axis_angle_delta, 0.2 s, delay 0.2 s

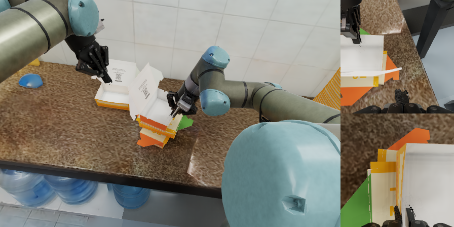R 523 -123 152, 15 30 -94, 41 85 34, 7. L 495 112 340, -20 -42 -88, -90 43 0, 1. Camera -25 -14 772, 66 -11 -75, -7 -99 9

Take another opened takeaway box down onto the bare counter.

right position: -0.1 0.0 2.8; gripper: 0.8
left position: 0.0 0.0 0.0; gripper: 0.0
